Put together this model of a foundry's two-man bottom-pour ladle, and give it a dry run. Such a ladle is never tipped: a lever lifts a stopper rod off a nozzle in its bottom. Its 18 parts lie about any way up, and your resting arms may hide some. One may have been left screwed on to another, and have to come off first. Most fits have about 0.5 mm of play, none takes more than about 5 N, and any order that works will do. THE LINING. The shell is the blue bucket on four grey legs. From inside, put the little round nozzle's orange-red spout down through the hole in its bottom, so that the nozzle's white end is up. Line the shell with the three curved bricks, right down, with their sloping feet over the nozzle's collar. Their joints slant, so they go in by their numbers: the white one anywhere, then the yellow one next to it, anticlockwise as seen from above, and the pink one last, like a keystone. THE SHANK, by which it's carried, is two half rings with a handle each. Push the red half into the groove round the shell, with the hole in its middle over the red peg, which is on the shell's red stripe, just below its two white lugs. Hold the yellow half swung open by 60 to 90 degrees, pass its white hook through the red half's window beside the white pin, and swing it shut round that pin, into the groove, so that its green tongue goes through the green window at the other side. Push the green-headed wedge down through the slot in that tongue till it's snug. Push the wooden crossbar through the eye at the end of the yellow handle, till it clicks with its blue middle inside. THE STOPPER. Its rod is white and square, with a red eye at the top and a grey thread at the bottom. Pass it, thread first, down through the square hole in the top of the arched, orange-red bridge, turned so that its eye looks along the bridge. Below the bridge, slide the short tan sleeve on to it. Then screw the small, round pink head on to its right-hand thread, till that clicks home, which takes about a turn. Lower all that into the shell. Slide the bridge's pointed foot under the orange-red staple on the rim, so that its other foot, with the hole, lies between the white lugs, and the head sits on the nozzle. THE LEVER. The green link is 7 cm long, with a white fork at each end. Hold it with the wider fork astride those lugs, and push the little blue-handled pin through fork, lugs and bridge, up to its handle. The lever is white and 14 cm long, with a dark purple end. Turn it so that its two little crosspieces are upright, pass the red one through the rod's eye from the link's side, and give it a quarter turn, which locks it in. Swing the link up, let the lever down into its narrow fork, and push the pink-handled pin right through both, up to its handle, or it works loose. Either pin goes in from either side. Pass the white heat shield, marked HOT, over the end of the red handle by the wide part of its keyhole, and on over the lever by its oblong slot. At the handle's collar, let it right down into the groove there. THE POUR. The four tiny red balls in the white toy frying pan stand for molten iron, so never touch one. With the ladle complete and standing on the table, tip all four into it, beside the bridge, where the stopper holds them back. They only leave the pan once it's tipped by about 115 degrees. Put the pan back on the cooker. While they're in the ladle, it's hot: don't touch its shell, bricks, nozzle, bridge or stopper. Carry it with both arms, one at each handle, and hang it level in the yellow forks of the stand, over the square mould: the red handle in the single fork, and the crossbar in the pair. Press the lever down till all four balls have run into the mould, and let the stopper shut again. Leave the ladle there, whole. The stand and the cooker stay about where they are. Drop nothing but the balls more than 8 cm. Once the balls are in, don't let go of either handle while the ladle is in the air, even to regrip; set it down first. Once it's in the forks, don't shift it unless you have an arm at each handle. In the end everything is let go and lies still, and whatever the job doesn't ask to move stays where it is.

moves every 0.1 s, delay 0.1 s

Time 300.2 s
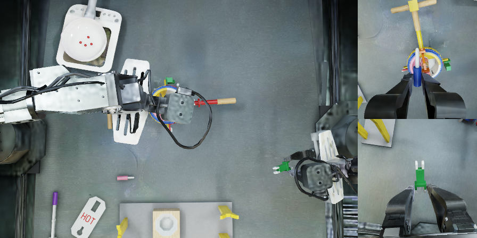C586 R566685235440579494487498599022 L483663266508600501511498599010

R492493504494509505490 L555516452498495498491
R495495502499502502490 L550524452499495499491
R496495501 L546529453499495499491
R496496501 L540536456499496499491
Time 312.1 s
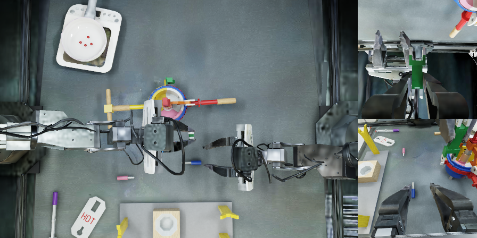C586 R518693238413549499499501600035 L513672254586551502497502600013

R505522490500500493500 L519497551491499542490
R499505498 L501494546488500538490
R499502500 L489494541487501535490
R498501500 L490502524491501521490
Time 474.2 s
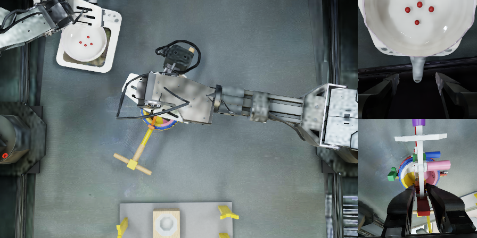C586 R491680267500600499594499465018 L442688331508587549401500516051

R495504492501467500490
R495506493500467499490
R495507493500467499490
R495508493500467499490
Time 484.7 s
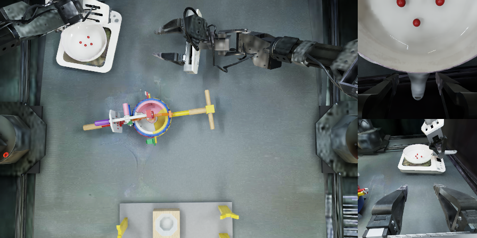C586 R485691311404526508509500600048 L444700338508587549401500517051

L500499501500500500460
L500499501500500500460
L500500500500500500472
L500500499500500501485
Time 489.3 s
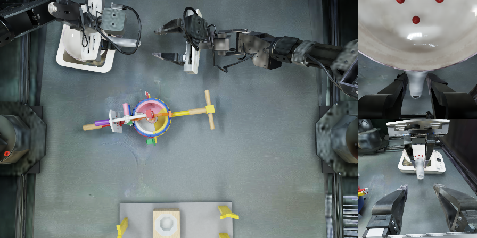C586 R485691311404526508509500600048 L463699314550586497505501600028

L500499500500500500515
hold
L495490501
L490480501
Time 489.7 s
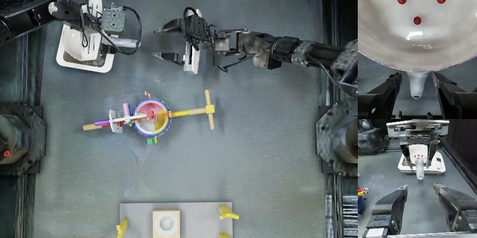C586 R485691311404526508509500600048 L462699314550587496505501600043

L485468501
L482460500
L485455482502500500492
L489452464503500501492
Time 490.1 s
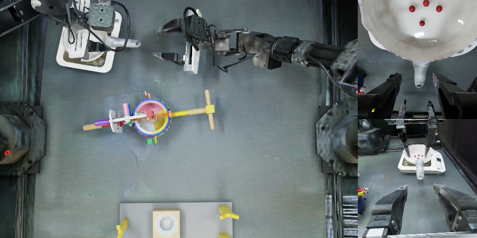C586 R485691311404526508509500600048 L457690313549587496504502600042

L490464443503499503494
L491477430502498505500
L488491427502496505500
L484500427502495504500
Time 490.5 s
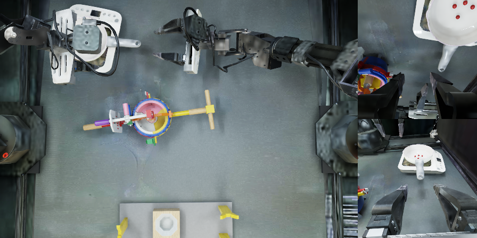C586 R485691311404526508509500600048 L453678294546589501498500600035

L480509430502494501500
L478515433503494498500
L481526438501495496500
L485535441500497494500
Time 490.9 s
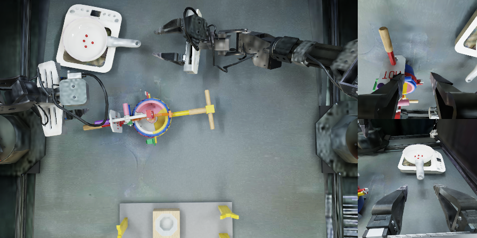C586 R485691311404526508509500600048 L445681266546588507484500599035

L492526464500500496500
L497512484502503498500
L500503500
hold
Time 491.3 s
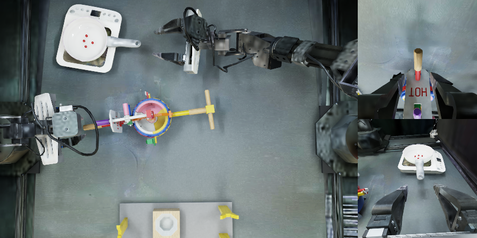C586 R485691311404526508509500600048 L443687257550586508483501599035

L501502499
L502501499
L501502499
hold
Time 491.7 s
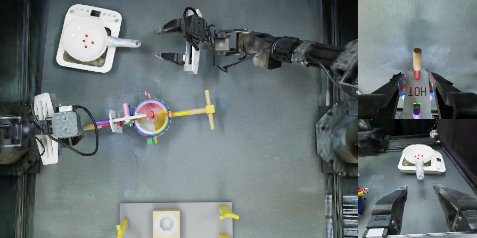C586 R485691311404526508509500600048 L443687258550586508484500599035

hold
hold
hold
hold
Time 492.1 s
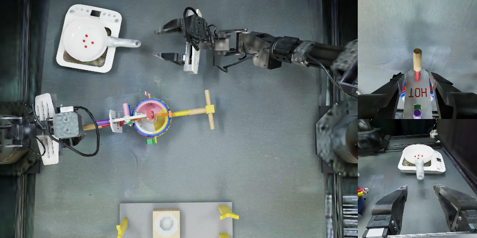C586 R485691311404526508509500600048 L443688257550586508484500599035

hold
R491503502
R482505503
R475507503
R472508500
R471507498
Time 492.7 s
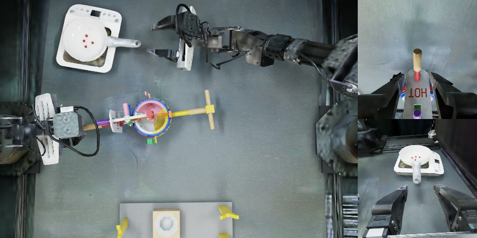C586 R479693314404526510510500600048 L443688257549587508484500599035

R471507498
R471507498
R471506498
R474505497
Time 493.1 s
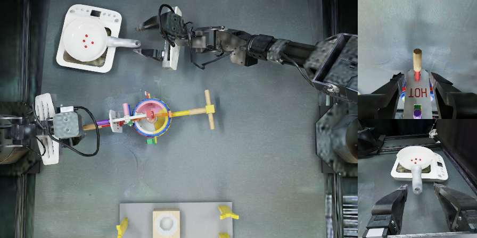C586 R470696315404526509510500600048 L443688257549587508484500599035

R477504496
R482503496
R485502496
R489501495
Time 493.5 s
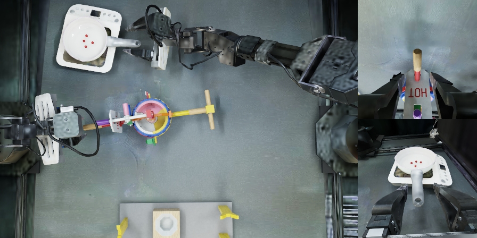C586 R464698315404526510510500600048 L443688257549587508484500599035

R493499496
R496499495
R496498494
R496499494
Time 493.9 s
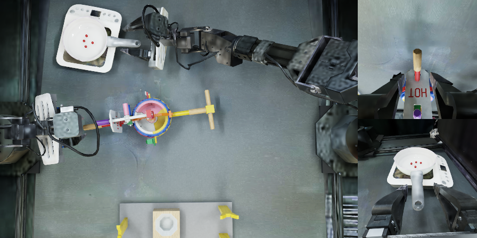C586 R463698315404526509510500600048 L443688257549587508484500599035

R496499494
R497499495
R498500498
hold
hold
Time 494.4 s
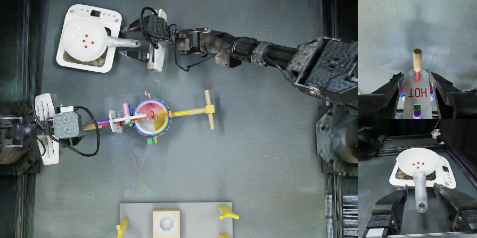C586 R462698314404526509509500600048 L443688257549587508484500599035

hold
hold
R500499500500500500461
R501500500499500500461
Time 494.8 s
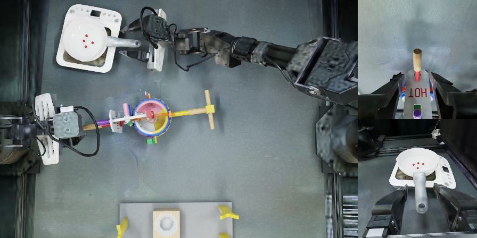C586 R462698314404526509509500600042 L443688257549587508484500599035

R501501500500500500474
R500500500500500500488
R500500500500500500488
R501499500500500500488
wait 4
R501493500
R500485499
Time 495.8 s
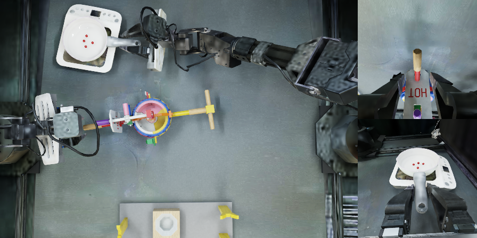C586 R462698314404526508509500600023 L443688257549587508484500599035

R500478500
R500472501
R500476500
R500483501
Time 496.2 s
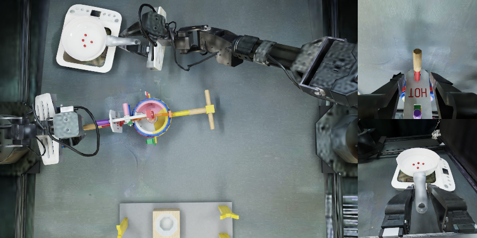C586 R462694314404528508509501600023 L443688257549587508484500599035

R500489501
R500491501
R499491500
R499491500
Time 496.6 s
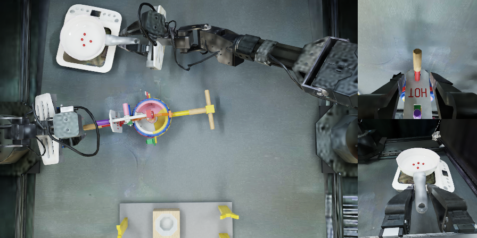C586 R462692313404527508508501600023 L443688257549587508484500599035

R500492501
R500494500
R500497500
hold
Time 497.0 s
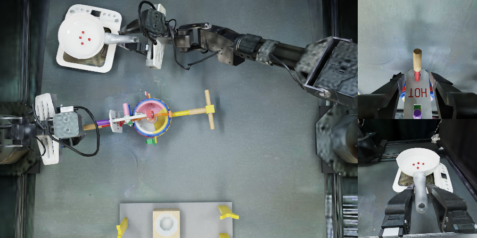C586 R462690314404526508509500600023 L443688257549587508484500599035

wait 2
R510489496500502500490
R520477494500505500490
R528472487500507500490
R532476481500507500490
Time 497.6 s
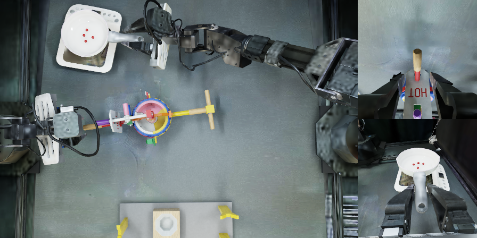C586 R468684313404526514514501599023 L443688257549587508484500599035

R535485475500506499490
R537490474500505499490
R538495474499505499490
R538498475499505499490
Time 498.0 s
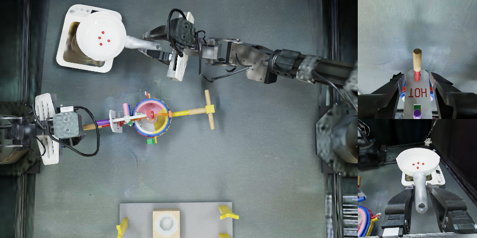C586 R481677305406526521522500598023 L443688257549587508484500599035

R538500473499504500490
R538502473499504499490
R539504473499505499490
R538505473500505499490
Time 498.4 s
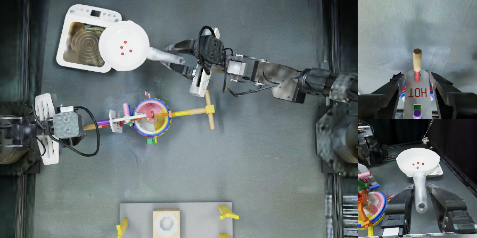C586 R493675298407526526527501596023 L443688257549587508484500599035

R539507473499505499490
R539508474499504499490
R539510475499505498490
R540510476500506498490
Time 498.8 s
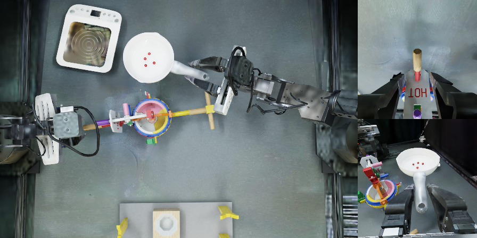C586 R509674288409525532534502594023 L443688257549587508484500599035

R526510483500503498490
R511511491
R503512499500500497490
R501512500500500497490
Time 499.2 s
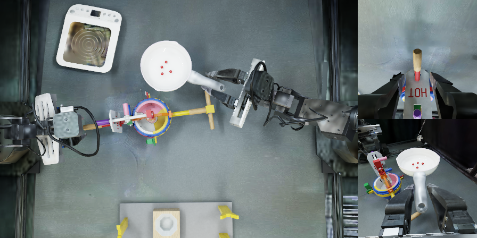C586 R516674284410525535537503593023 L443688257549587508484500599035

R500510500500500497490
R500511500501499497490
R500510500501500497490
R500507500
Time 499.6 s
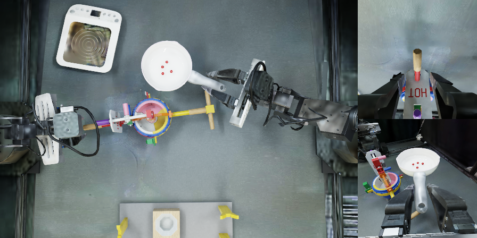C586 R516675284410526535537502593023 L443688257549587508484500599035

R499504499
R499503499
hold
hold
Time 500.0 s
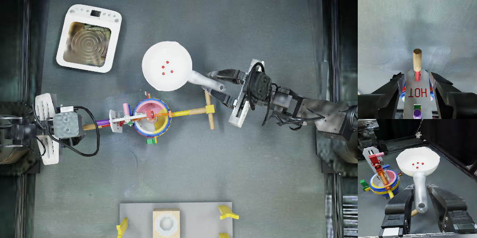C586 R516676284411527536537501593023 L443688257549587508484500599035

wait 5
R499497498508499496490
R499496495517499491490
R497493492522499490490
R495489491522500492490
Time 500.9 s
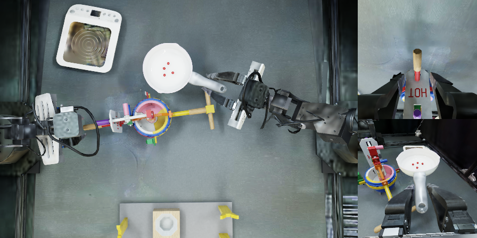C586 R516677283413529539534479592023 L443688257549587508484500599035

R495489492522501493490
R495489492522501493490
R494491490522501492490
R493492490522501492490
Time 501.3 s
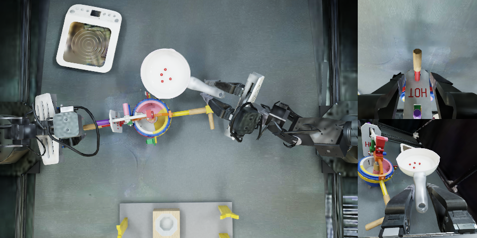C586 R515674279415525547529449581023 L443688257549587508484500599035

R493491489523501493490
R493491489523501492490
R492491487523501492490
R492492486523501492490
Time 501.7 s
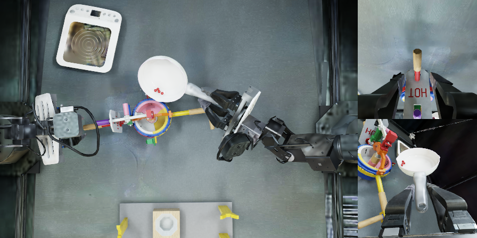C586 R513672275418519554522423560023 L443688257549587508484500599035

R492493485523501492490
R491493484523500493490
R492494486521500493490
R493493487520500494490
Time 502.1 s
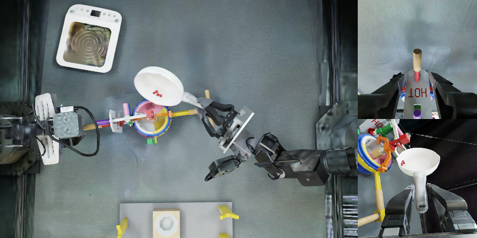C586 R511671270420511559512407534023 L443688257549587508484500599035

R494493490518500494490
R494493490517500495490
R494494490516500495490
R494494490516500495490
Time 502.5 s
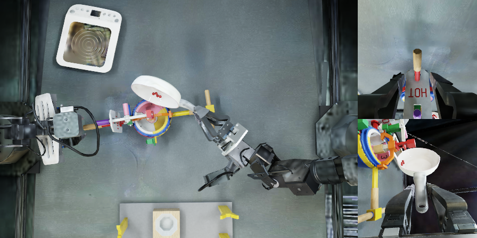C586 R510670266421504561503401511023 L443688257549587508484500599035

R494493490516499495490
R494494490516499495490
R495495493510499498490
R496496496504499500490
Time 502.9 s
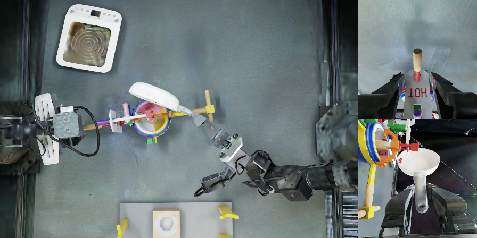C586 R509669264421499561496400492023 L443688257549587508484500599035

R497495498
R497496498
R498496498
R498496498
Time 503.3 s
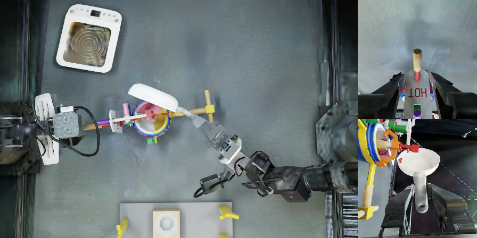C586 R508669263420498561496400491023 L443688257549587508484500599035

R498496498
R499497499
R499497500
hold
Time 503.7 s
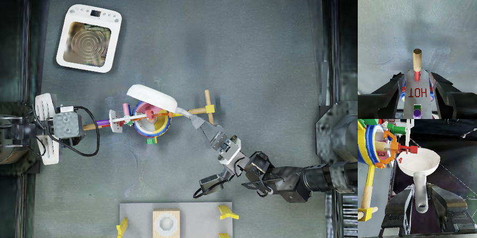C586 R508669263420498560496400491023 L443688257549587508484500599035

hold
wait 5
R499500498504501499490
R499500497507501498490
R499502495510501496490
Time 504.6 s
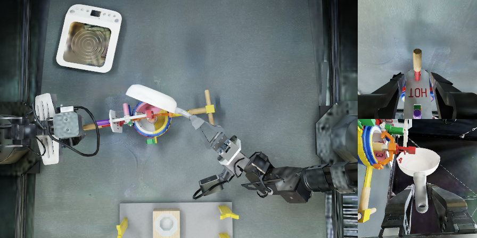C586 R508667262420495560497401489023 L443688257549587508484500599035

R498504495511501495490
R498504495512500494490
R498503495512500495490
R498504495512500495490
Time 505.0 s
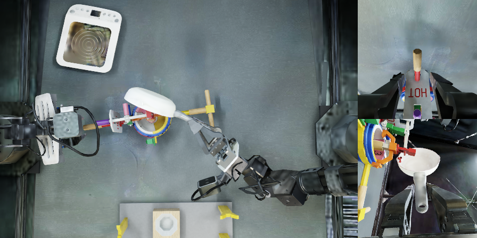C586 R507667261420492560493403476023 L443688257549587508484500599035

R498505495511501494490
R498504495511501494490
R498504495511500494490
R498503495512500495490
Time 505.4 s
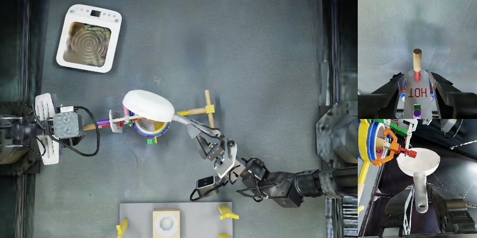C586 R506667259420489559488407466023 L443688257549587508484500599035

R498503495512500495490
R498503496512501495490
R498503495512501494490
R499504496511501494490
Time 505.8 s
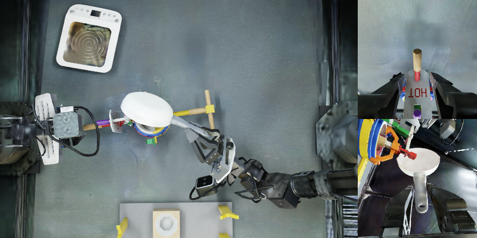C586 R505667257419485557484412454023 L443688257549587508484500599035

R499503495511500495490
R499504497507500496490
R500504498504500497490
R500504499503500498490
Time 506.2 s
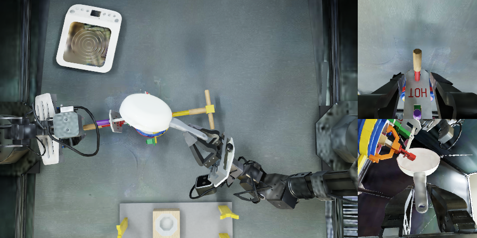C586 R505667256419483556481418447023 L443688257549587508484500599035

R500504500
R501504501
R501504501
R501503501
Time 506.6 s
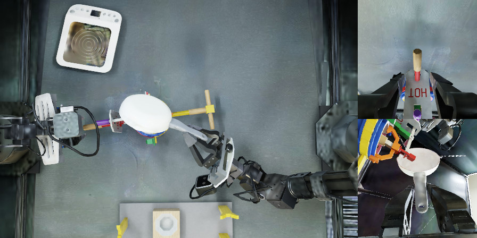C586 R505668255418482555481418445023 L443688257549587508484500599035

R501503501
R501502501
R501501501
hold
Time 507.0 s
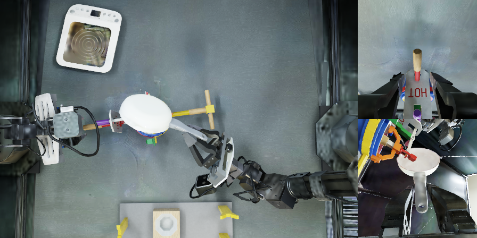C586 R505668255418482555480419445023 L443688257549587508484500599035

hold
R503502507488500504490
R505503513476500509490
R507499517468501513490
R508496519466501514490
R508496521465501514490
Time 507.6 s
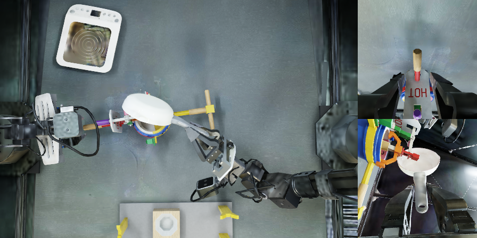C586 R507669259419492559491404474023 L443688257549587508484500599035

R508498521465501514490
R508501521465501514490
R508502520466501514490
R509503521466501514490
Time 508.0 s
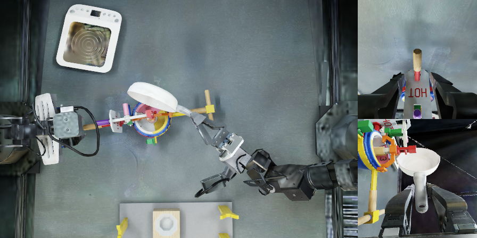C586 R509670266420505560507402516023 L443688257549587508484500599035

R509502522466501514490
R507502523466500514490
R505502524467499514490
R499504525467498514490
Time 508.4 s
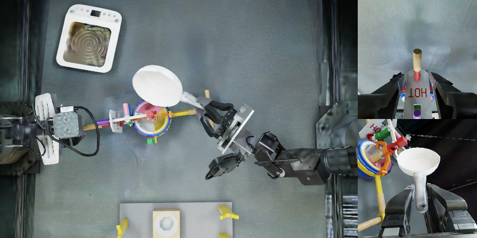C586 R511671273418516555522420555023 L443688257549587508484500599035

R495505527467498513490
R488505529467497512490
R484505530467496512490
R476503533468496512490
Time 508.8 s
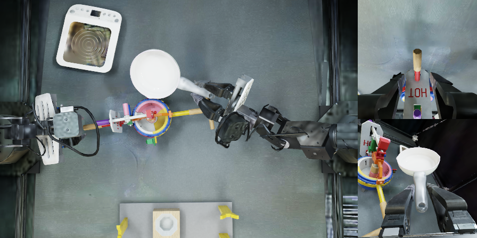C586 R508674283414525544530455584023 L443688257549587508484500599035

R469502534469495511490
R462504535472494509490
R458503537476493508490
R453503537487493505490
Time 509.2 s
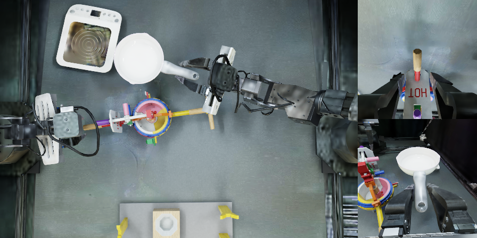C586 R496677293408529528528496596023 L443688257549587508484500599035

R449501538497493502490
R446502536501493501490
R446503537502493502490
R448509536502493502490
